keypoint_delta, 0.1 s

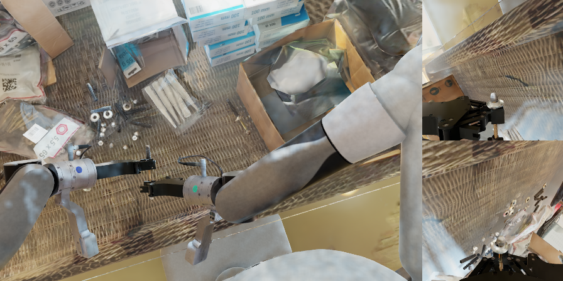R -134 830 94, -73 67 14, -68 -69 -26, 5. L -141 810 139, 68 69 25, -73 66 15, 8. Camera 932, 0 97 23, 100 0 0

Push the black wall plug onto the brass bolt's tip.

R500500500497497499503503501 L500501496506494499494505502
